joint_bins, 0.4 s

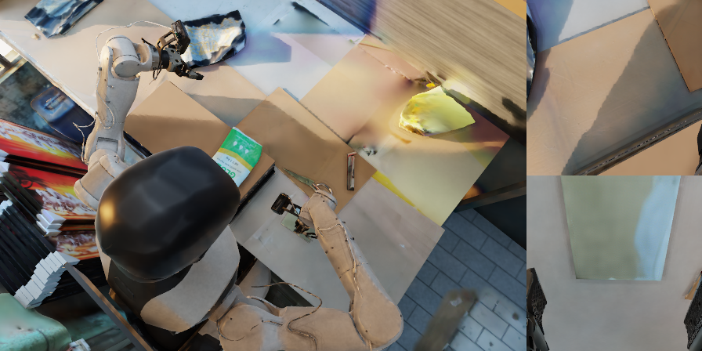R joints 18 -42 -30 -113 -17 -32 62, 336 -176 66, -3 7 -100, 98 17 -2, 99. L joints 77 -49 -123 -106 23 -29 -81, 458 449 269, 75 -30 -58, -38 -93 -1, 120. Camera 125 -174 1198, 20 19 -96, 68 -73 0

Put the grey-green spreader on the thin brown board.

119 135 123 132 108 127 117 212 128 128 128 128 128 128 128 255
